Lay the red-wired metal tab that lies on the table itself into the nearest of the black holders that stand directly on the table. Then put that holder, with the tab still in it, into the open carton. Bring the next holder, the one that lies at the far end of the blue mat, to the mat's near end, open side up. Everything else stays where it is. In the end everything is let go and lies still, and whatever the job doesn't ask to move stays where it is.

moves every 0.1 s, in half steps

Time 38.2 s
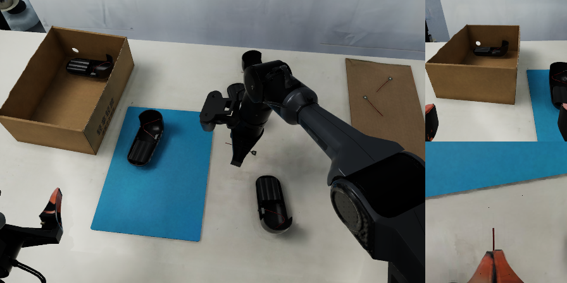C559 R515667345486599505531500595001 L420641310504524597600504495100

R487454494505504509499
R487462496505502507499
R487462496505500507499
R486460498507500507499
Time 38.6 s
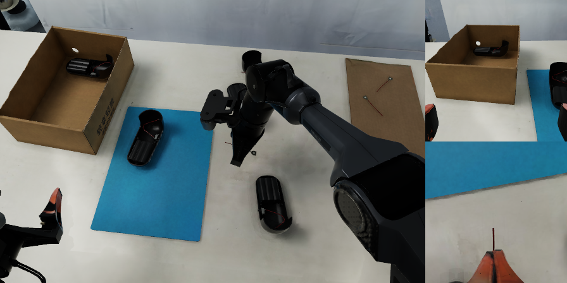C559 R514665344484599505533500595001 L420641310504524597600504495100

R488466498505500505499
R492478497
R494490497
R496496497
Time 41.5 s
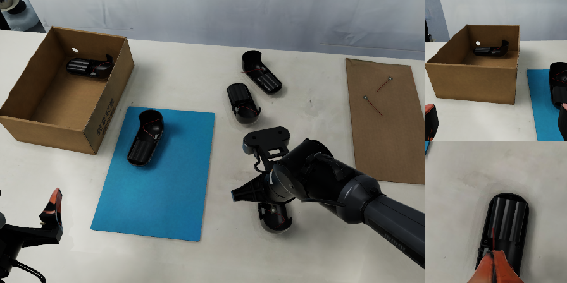C559 R528661316496596526598499520001 L420641310504524597600504495100

R511506489504514499499
R512506486504514499499
R513506488502514500499
R513506488502514500499
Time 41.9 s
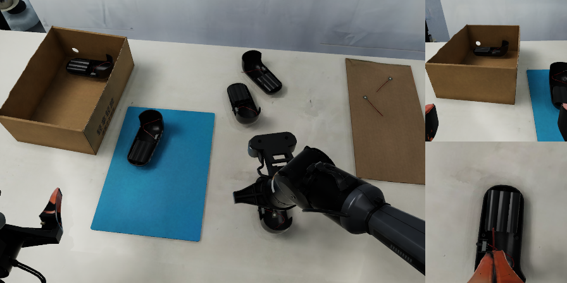C559 R529661314497596528599499511001 L420641310504524597600504495100

R512506486502514498499
R511506491502508498499
R509508495
R510508497
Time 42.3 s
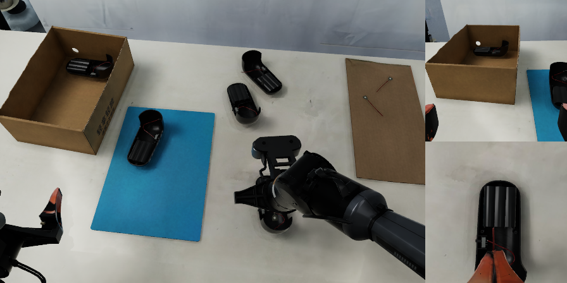C559 R529661312498596528600500505001 L420641310504524597600504495100

R508508499
R506506499
R506506501
R506506501
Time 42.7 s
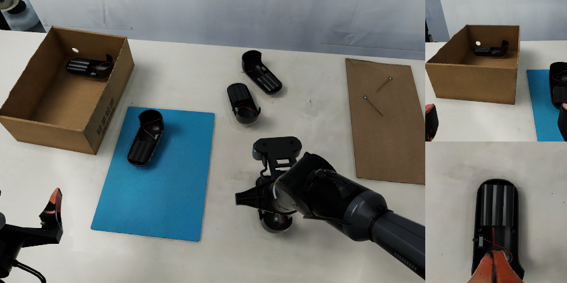C559 R530661312499596528600499506001 L420641310504524597600504495100

R502504502
hold
hold
hold
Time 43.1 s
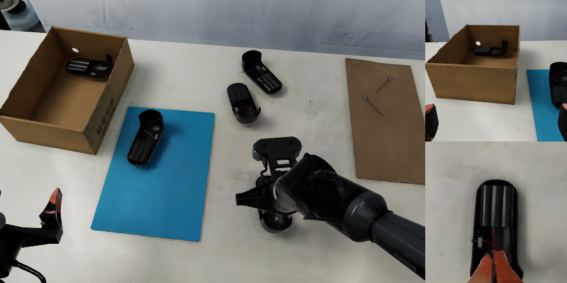C559 R530662312499596529600499507001 L420641310504524597600504495100

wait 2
R507518505
R513534510500498500499
R513532508
R511534507
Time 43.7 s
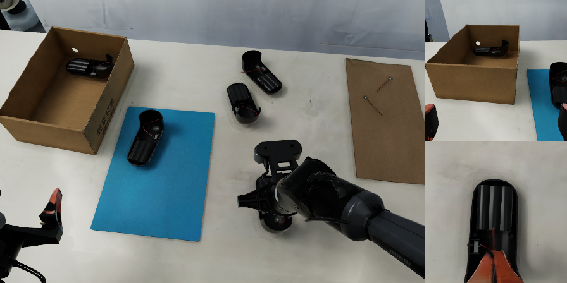C559 R531666313499596529600499507001 L420641310504524597600504495100

R507534505
R504534503
R504524501
R504520501
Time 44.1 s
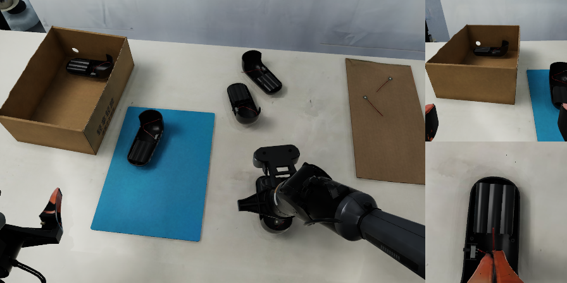C559 R531670313499596529600499509001 L420641310504524597600504495100

R504520501
R504522501
R504522501
R502522502
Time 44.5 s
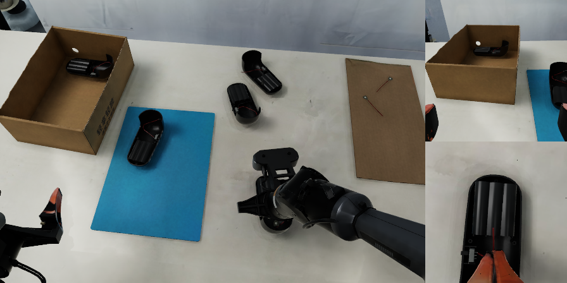C559 R531673313499596530600499509001 L420641310504524597600504495100

R504520501
R504512499
R504508499
R504506499
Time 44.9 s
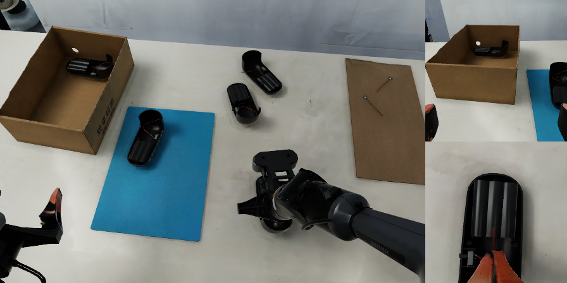C559 R531674313499596530600499509001 L420641310504524597600504495100

R504504499
R504504499
R504504499
R504504499
R502504500
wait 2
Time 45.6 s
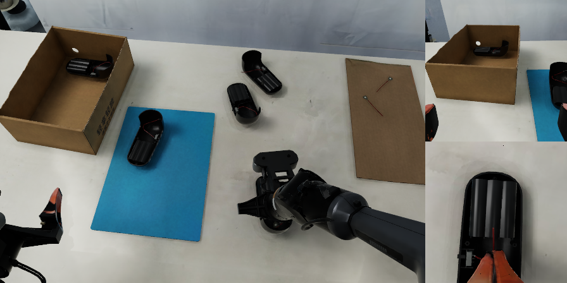C559 R532675313499596529600499508001 L420641310504524597600504495100

hold
hold
R500500500500500500514 L519482506491508491500
R500500500500500500509 L538464511479514480500
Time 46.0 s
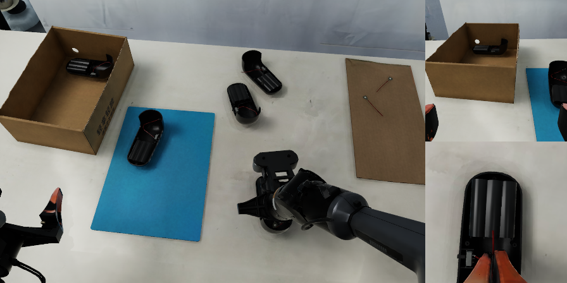C559 R532675313499596529600499508007 L421640310506527596600503493100

R500500500502500500505 L555448519472520473500
L566442524468520470500
L547464518477514477500
R498484500 L549470520475510479500
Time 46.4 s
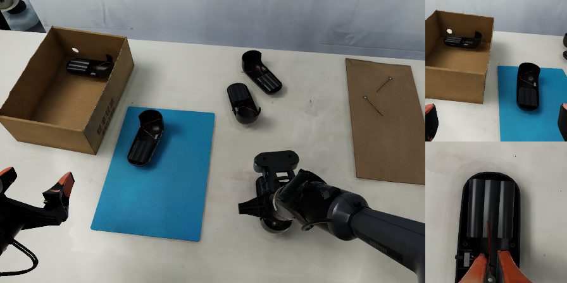C559 R532675313499596530600498507010 L429632313519539590598488484100

R498468500 L558472525469512480500
R498468500 L549474522476508483500
R496452502 L552474526476506487500
R496442501 L558478529472506489500
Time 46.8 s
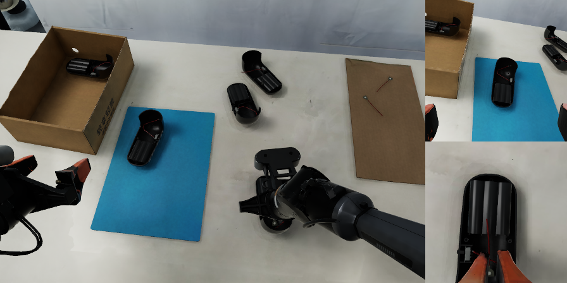C559 R532671313500596529600498508010 L438628317529550582595476481100

R496440502 L558480529472504489500
R512446500500502502508 L564482530473504491500
R528450500500504502508 L570488529473504493500
R540452501502506502500 L577490532471504494500
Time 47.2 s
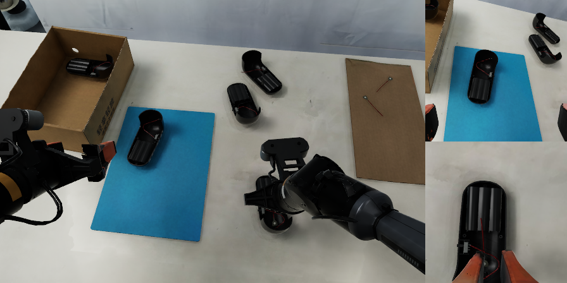C559 R535663313500596530600498506017 L449625323534560572593469482100

R528464500 L555494521479502497500
R536474501502504502509 L557500519482500498500
R550480500502506502509 L569506517478500499500
R560482498502508502500 L575502521478500499500
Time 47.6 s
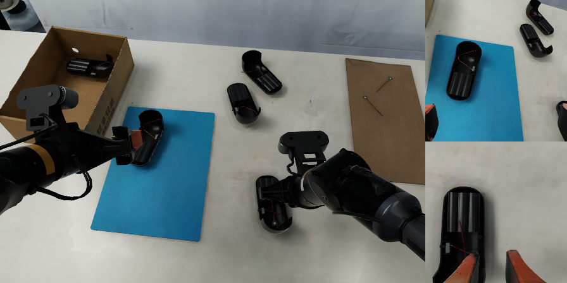C559 R542659314500595531600499503026 L460626326535568564593466485100

R564486496502508500509 L579508518480500501500
R562488496502506500509 L580514512480500501500
R564488496502506502505 L584514511480498503500
R542488497 L558510509486498502500
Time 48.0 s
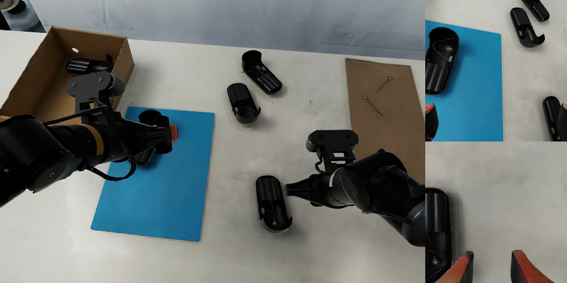C559 R553658314502595532600498498034 L473628329535576555593465489100

R542488499504504501509 L557514505486496504500
R548486500504506501509 L564520500486496504500
R559486501504506501500 L579524500485496506500
R538488501504504501500 L554516499490498503500
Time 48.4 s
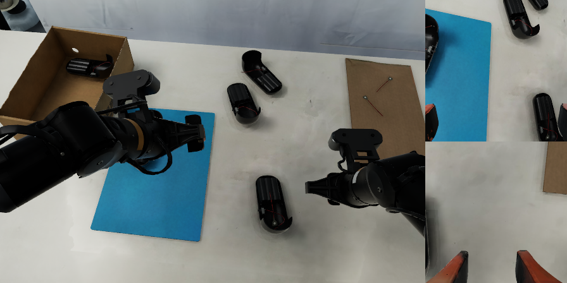C559 R562657314504595532600498495043 L484632329533580550594466493100

R536488501504504503509 L554520495491498505500
R545488502506504503509 L561524492491496505500
R555486503506506501500 L575530488489496507500
R541486503506504501500 L557524491491496507500
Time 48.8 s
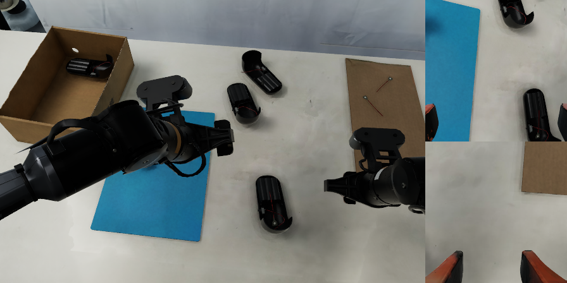C559 R570656314504594533600499491052 L495636328530584545595469496100

R543486503506504501509 L555526487493496507500
R549484504506504501509 L558530482493496507500
R559484506508506501505 L570536479493494507500
R539484507506504501500 L548526484495496507500
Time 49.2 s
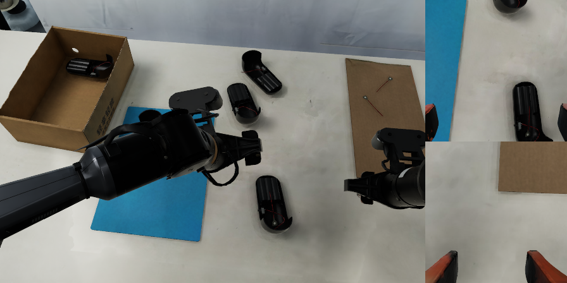C559 R578656313505594534599499488061 L505642326526587542596472499100

R539482509508504501509 L546528482497496506500
R546480512508504501509 L550532477497494508500
R558480511508506501500 L561538470495494509500
R542482511508504501500 L545530476497496506500
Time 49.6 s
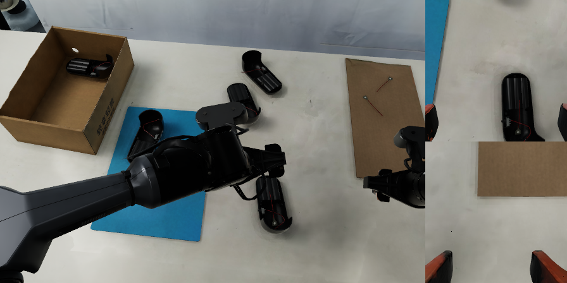C559 R586654313506593536599500484069 L514648322522589540597475501100

R521488509 L543532474497496506500
R505492509 L545534470499494508500
R501492510 L548538468499494508500
R501492510 L533528474499496506500
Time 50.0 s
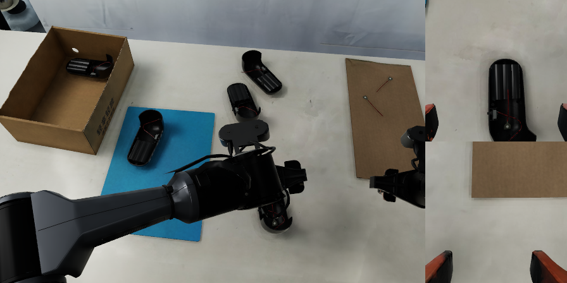C559 R588654313506593537599500484069 L522654317519590539598479503100

R501492510 L525524479499496506500
R501492510 L522520481501496506500
R501494506 L522518479501496506500
L518518480501496506500
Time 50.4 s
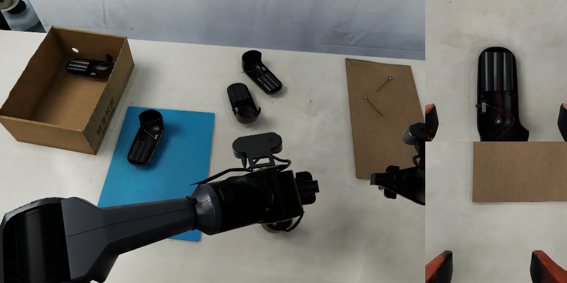C559 R588653315506592538599501484069 L527658314517591539598480504100

L512514484
L509510489
L509508489
L509506489
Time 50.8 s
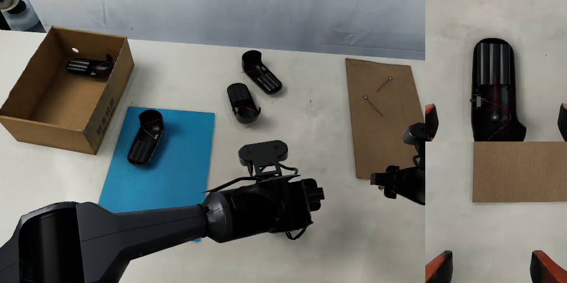C559 R588653315505592538599501484069 L529660312515591539598481505100

L509508489502498504500
L509508491
L503504494
hold
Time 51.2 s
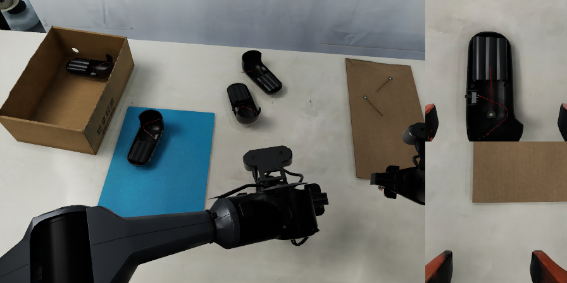C559 R588653315505592538599501484069 L530662311515591539598482505100

L498496498
L498496498
L498496498
hold
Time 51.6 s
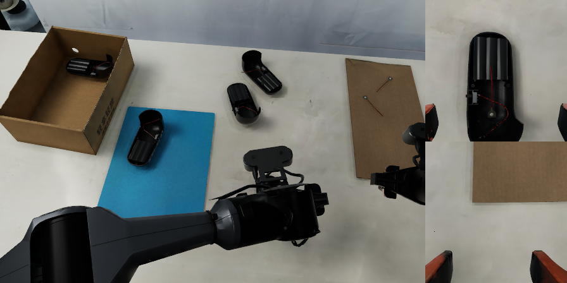C559 R588653315505592538599501484069 L530661311514591540598482506100

hold
hold
hold
hold
L504528514497500504495
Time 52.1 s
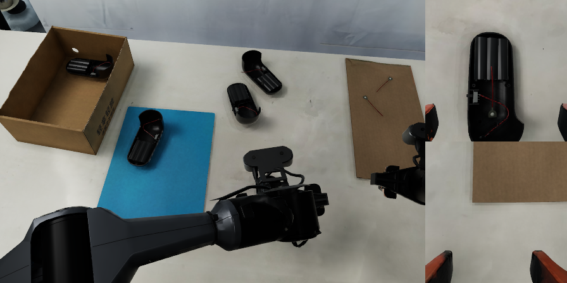C559 R588653315505592538599501484069 L530662311514591540598483506099

L505552526493502511495
L504566532492504513493
L497550525491502511493
L496542519493502509493
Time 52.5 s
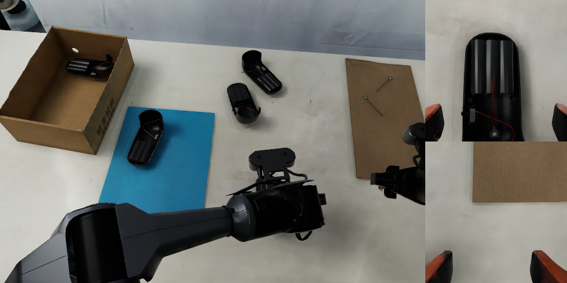C559 R588653315505592538599501484069 L531671314508592537599489505089

L498534514495500507493
L500534512495500505493
L497526508495500505494
L497522508494500503493
